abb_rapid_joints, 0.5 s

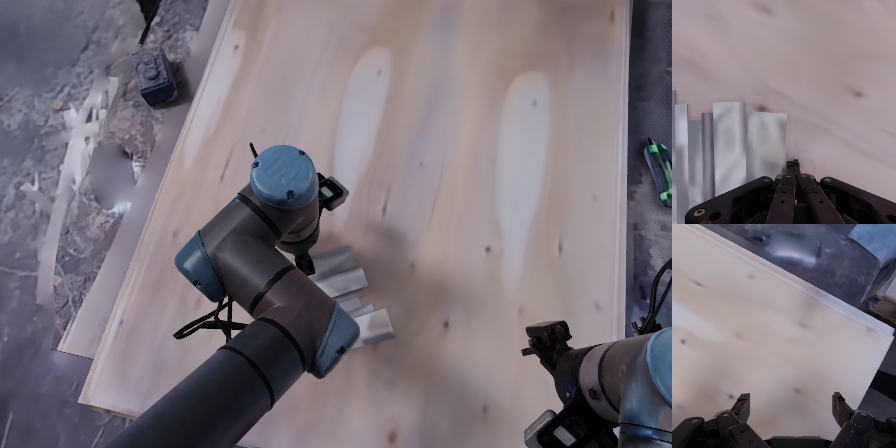R joints 85 -93 107 -104 -90 -123, 470 -240 240, 0 1 -100, -88 -48 0, 87. L joints 61 -64 92 -118 -90 33, 617 137 105, 0 0 -100, 88 48 0, 0. Camera 395 24 907, 34 8 -94, 22 -98 0
T_ROB_R: MoveAbsJ [84.8,-92.8,106.5,-103.7,-90.3,-123.0], vmax, fine, tool0;
T_ROB_R: g_MoveTo 87.4;
T_ROB_L: MoveAbsJ [60.8,-63.8,92.1,-117.9,-89.5,32.7], vmax, fine, tool0;
T_ROB_L: g_MoveTo 0.0;

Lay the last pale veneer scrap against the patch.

T_ROB_R: g_MoveTo 87.2;
T_ROB_L: MoveAbsJ [60.2,-66.9,87.7,-110.4,-89.5,32.2], vmax, fine, tool0;
T_ROB_L: g_MoveTo 40.4;
